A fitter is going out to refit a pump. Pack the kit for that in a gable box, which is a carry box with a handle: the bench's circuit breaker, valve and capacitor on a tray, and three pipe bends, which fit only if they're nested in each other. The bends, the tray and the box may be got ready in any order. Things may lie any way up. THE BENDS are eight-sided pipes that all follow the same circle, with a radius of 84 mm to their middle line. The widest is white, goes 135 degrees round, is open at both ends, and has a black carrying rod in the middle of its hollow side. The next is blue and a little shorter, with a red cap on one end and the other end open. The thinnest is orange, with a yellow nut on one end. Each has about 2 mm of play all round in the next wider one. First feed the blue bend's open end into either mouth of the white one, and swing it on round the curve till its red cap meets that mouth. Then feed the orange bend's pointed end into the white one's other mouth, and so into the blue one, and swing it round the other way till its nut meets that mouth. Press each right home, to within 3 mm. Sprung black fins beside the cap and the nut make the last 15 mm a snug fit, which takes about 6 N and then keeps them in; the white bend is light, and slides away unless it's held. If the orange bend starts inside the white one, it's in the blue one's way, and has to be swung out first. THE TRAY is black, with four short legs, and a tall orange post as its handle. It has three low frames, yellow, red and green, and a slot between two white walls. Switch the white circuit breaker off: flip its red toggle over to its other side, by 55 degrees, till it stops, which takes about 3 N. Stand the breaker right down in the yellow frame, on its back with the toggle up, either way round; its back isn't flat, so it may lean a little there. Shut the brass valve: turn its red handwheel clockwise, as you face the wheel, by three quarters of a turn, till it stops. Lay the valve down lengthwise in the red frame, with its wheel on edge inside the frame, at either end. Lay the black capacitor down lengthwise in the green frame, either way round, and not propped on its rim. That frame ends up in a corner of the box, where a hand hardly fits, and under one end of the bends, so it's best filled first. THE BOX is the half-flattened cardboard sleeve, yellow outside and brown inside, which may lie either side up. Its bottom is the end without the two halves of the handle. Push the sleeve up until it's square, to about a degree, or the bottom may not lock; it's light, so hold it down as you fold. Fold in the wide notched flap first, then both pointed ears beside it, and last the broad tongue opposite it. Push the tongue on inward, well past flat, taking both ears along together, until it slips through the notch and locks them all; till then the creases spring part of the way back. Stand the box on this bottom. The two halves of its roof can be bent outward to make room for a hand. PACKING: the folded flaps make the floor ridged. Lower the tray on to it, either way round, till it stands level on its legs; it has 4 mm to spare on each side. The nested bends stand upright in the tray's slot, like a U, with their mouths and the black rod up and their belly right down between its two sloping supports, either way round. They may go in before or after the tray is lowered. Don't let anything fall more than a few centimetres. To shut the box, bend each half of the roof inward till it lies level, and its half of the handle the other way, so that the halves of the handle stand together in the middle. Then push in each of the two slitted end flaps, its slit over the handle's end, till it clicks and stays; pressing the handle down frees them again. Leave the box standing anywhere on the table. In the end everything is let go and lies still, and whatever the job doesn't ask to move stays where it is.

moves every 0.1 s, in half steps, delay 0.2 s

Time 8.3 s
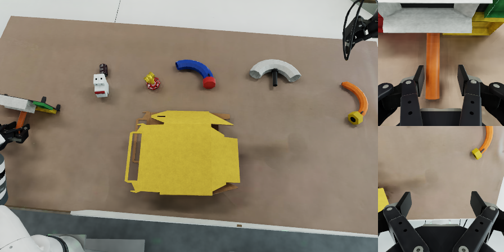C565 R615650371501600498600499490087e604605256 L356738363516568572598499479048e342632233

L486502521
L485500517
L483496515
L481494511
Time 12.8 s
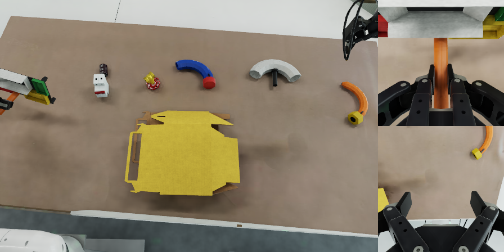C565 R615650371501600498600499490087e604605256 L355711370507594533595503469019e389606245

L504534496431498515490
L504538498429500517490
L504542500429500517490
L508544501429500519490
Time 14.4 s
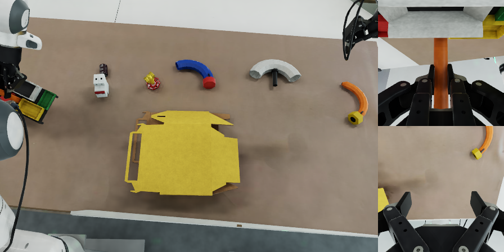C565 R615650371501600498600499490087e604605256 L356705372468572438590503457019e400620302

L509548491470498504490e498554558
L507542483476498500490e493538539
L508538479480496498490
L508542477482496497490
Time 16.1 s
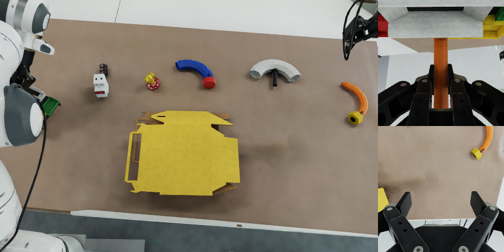C565 R615650371501600498600499490087e604605256 L357709372464558427590502457019e401629313

L506518494494498498490
L506518494494498498490
L506518494494498498490
L506518494494498498490
L506520494494498498490
L506520494494498498490
L504518494494500498490
L504518494
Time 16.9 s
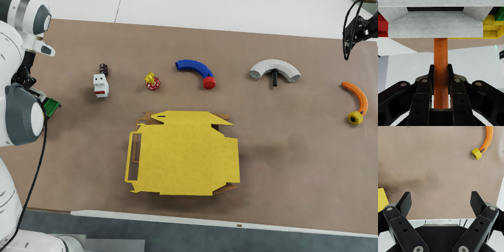C565 R615650371501600498600499490087e604605256 L357710372464557426590501457019e401630314

L504516496
L504516496
L504516494
L502516494
L502516494
L502516494
L502516494
L502516494
L502514496
L502510496
L502504498
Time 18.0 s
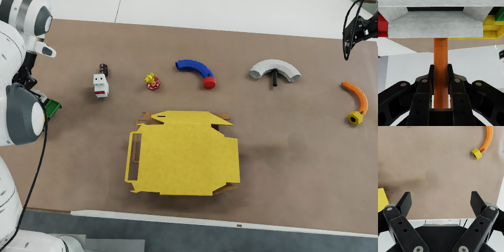C565 R615650371501600498600499490087e604605256 L357711372464556426590501457019e401631314

hold
hold
hold
hold
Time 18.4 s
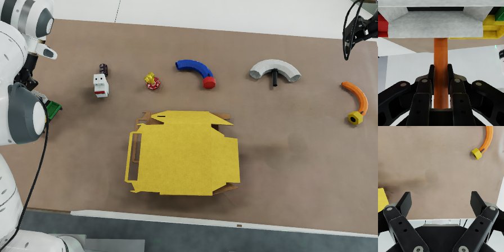C565 R615650371501600498600499490087e604605256 L357712371464555425590500457019e401631315

hold
L502508500
L500520500
L500520500
L498528500
L498534500
L498536502
L500536502
L502536500
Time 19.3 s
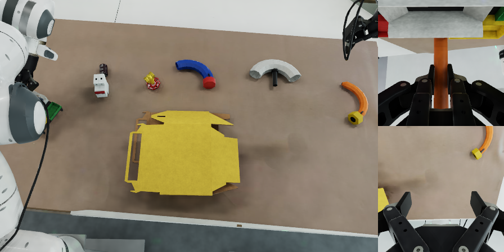C565 R615650371501600498600499490087e604605256 L357714371464555424590500457019e401632316

L502534500
L502534498
L502528498
L504524498
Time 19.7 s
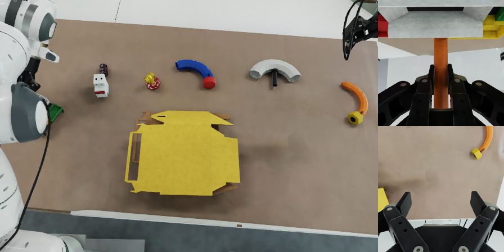C565 R615650371501600498600499490087e604605256 L357717371464554424590499456019e401633317

L504518498
L504516498
L504516498
L504516498
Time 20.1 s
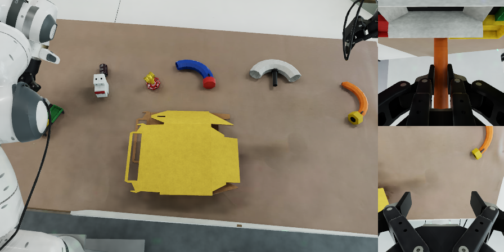C565 R615650371501600498600499490087e604605256 L357718371463554424590499456019e401634317

L504516498
L504514498
L506510498
L506506498
L506506498
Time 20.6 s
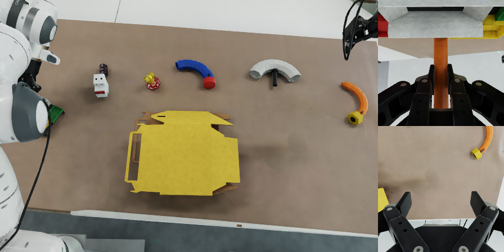C565 R615650371501600498600499490087e604605256 L357720372463555425590499456019e401634317

L506506498
L506506498
L506506498
L506506498
L506506498502496500530
L506506498502496500530
L506506498502496500530
L502502498500498500522
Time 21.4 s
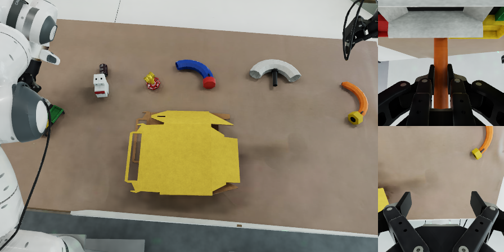C565 R615650371501600498600499490087e604605256 L357720372464555425590499456022e401634317

L500498500500500500510
L498496500
L498496500
L498496500
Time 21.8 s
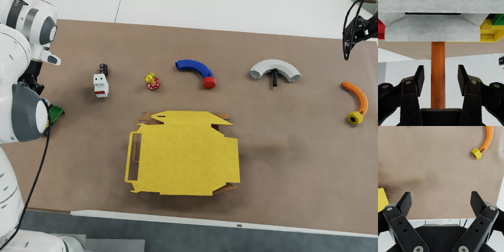C565 R615650371501600498600499490087e604605256 L357721371465555425591500458048e401634317

L498496500
L498496500
L498496500
L498496500
L510478523
L522458548
L537432567510498499500
L552414578520494500500
L562402575530490500506
L567390565538484501506
L579394562544480501506
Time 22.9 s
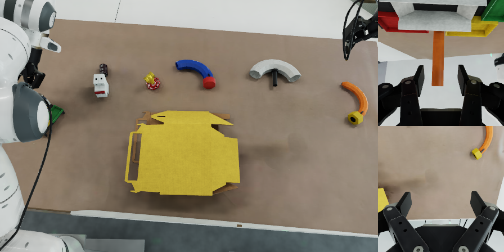C565 R615650371501600498600499490087e604605256 L362712379466562429591503459048e401634317

L589400559546478498500
L593426557542480497500
L591454557538482497500
L584478556532484498500
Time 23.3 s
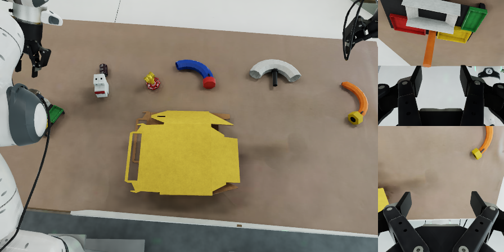C565 R615650371501600498600499490087e604605256 L373697390473577442595511470054e403630314

L580500554530484498500
L580512554530484496500
L578514552530484496500
L574528545530482496500
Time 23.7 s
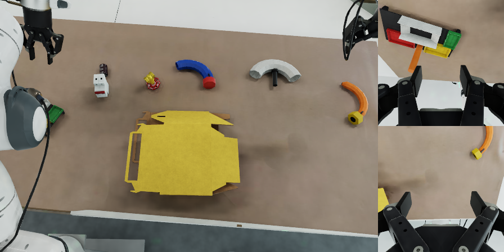C565 R615650371501600498600499490087e604605256 L386694399480587455597513482054e404628312

L571542537530482494500
L566550529528482494500
L560560520525482492500
L553568512527482490500
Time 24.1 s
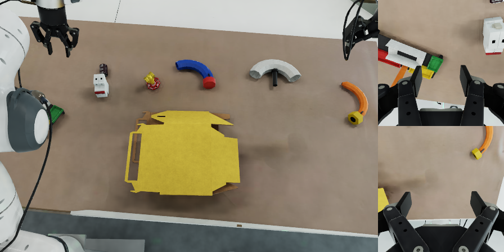C565 R615650371501600498600499490087e604605256 L397699409485594469599513493054e406627311

L544566505523484490500
L538566497523486490500
L534558493519488492500
L529550492517490493500
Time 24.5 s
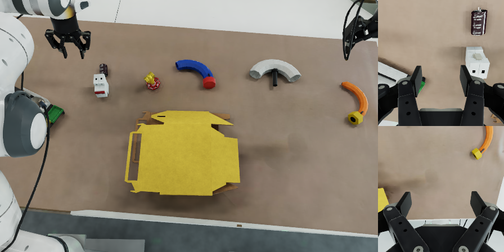C565 R615650371501600498600499490087e604605256 L404710415492598482599509505054e407625307

L525532488512492495500
L523526488510494495500
L521520490510496495500
L519518490510496495500
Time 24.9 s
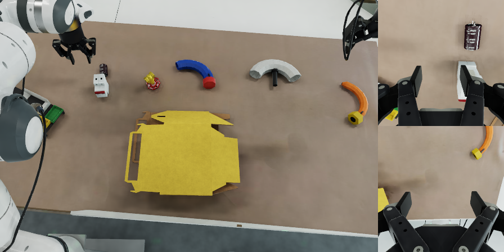C565 R615650371501600498600499490087e604605256 L407718416496600491599505512054e406622305

L519516490508498495500
L517514489506498496500
L517506489
L517506491504500498500
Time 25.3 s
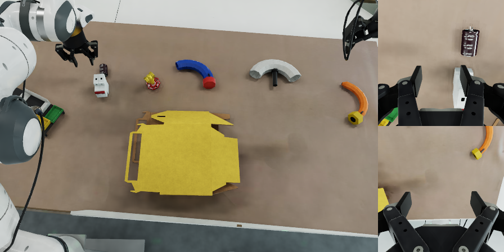C565 R615650371501600498600499490087e604605256 L408722416498600496599503516054e406621303

L517508493504500498500
L517510493506500496500
L517506491
L513502489
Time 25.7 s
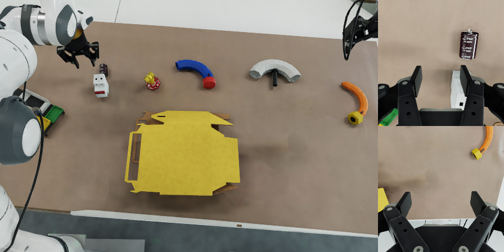C565 R615650371501600498600499490087e604605256 L409724417499600498598501517054e406621303

L513496487
L513494489
L513492489
L513494491
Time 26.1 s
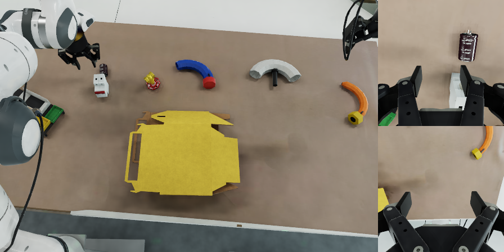C565 R615650371501600498600499490087e604605256 L409726417500600499598500518054e406621303

L513494491
L513494491
L513494491
L513494491
L511496491
L505498492
L502498494
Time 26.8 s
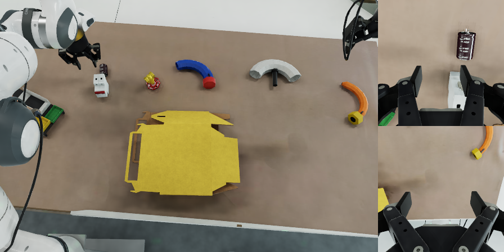C565 R615650371501600498600499490087e604605256 L410725416500600500598500518054e406621302

hold
hold
hold
hold
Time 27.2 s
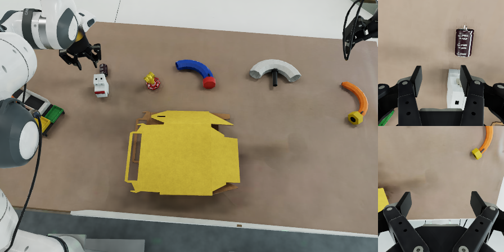C565 R615650371501600498600499490087e604605256 L411725415501600499598500517054e407620302

L519518517
L539532533
L550546544
L548556552
L532550550
L522552548
